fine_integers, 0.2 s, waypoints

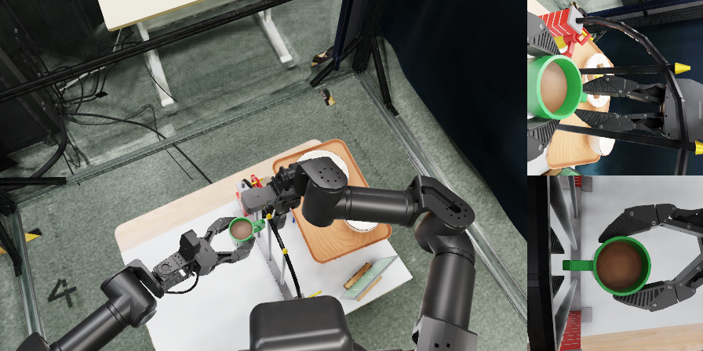R 418 1 250, -8 24 -97, 95 32 0, 27. L 396 73 249, 52 -78 -36, -83 -55 0, 68. Camera 17 39 1359, 44 -3 -90, -11 -99 -2
41757,75,24981,-17011,-23766,-2199,2745,39647,7330,24873,19616,-10472,13453,6820

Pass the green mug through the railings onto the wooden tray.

41764,54,24974,-17029,-23756,-2193,2832,39846,6491,24939,19591,-10460,13434,2735
